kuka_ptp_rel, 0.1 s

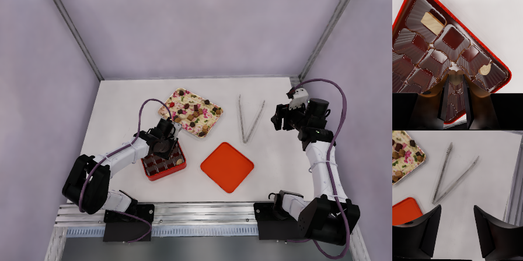R joints -13 63 52 -23 -23 -14, 331 -314 219, 83 23 -51, 26 -97 0, 61. L joints -31 81 46 -30 -2 -3, 246 161 61, 37 -18 -91, -46 -89 -1, 26. Camera -158 17 966, 50 1 -87, -1 -100 -2

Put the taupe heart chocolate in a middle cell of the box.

R: GRIP(59.6)
L: GRIP(15.7)
